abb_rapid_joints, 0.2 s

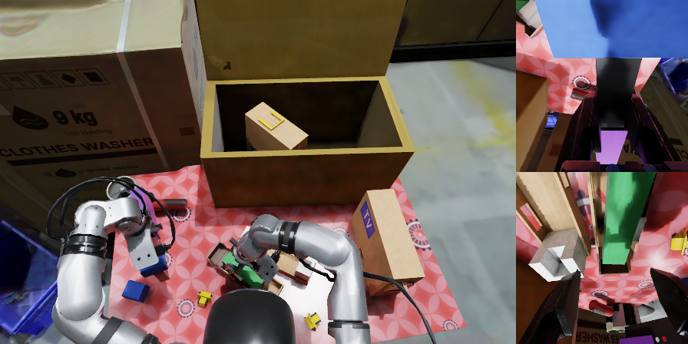R joints -109 -23 92 14 -50 -52 26, 271 55 94, 17 25 -95, -81 58 1, 71. L joints -130 79 -124 29 -1 -69 -63, 290 267 190, 15 6 -99, -37 93 0, 22. Camera 3 0 899, 55 1 -83, 0 -100 0
T_ROB_R: MoveAbsJ [-109.2,-23.0,92.2,13.8,-49.6,-51.8,25.5], vmax, fine, tool0;
T_ROB_R: g_MoveTo 70.6;
T_ROB_L: MoveAbsJ [-130.5,79.1,-124.1,29.4,-0.6,-69.2,-63.4], vmax, fine, tool0;
T_ROB_L: g_MoveTo 22.0;

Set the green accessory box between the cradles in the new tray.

T_ROB_R: MoveAbsJ [-109.6,-20.1,92.8,16.0,-43.1,-51.6,30.6], vmax, fine, tool0;
T_ROB_R: g_MoveTo 69.4;
T_ROB_L: g_MoveTo 0.0;
